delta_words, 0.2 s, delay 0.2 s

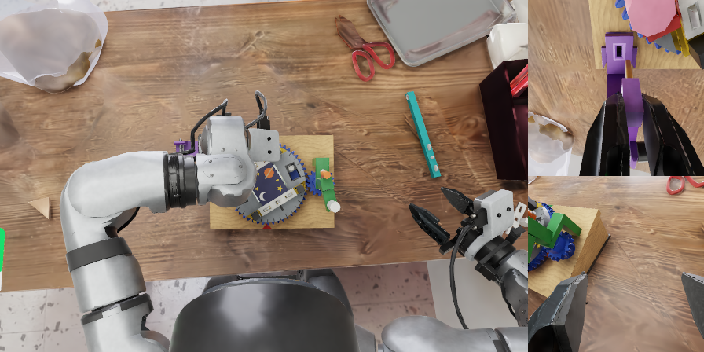R 272 595 107, -50 45 74, 86 25 43, 65. L -82 599 193, -20 95 22, 3 24 -97, 12. Camera 737, 0 97 24, 100 0 0

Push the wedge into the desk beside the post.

R right 0 open 1 L right 3 down 4 away 7 tipaway 2 cw 1 tipright 1 close 12
